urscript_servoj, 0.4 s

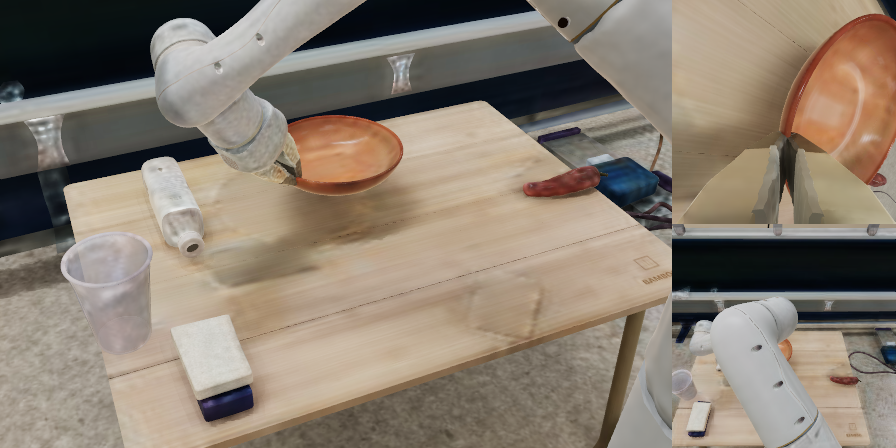R joints 38 56 27 75 -51 84 -126, 646 131 85, 25 -51 -82, 36 -74 57, 7. Camera -232 442 665, 75 -33 -58, -40 -92 0
servoj([0.6714, 0.9818, 0.4782, 1.3123, -0.8837, 1.4599, -2.2012])
rq_move(241)

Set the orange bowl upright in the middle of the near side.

servoj([0.6818, 0.9083, 0.4889, 1.4524, -0.6719, 1.5135, -1.8720])
rq_move(255)
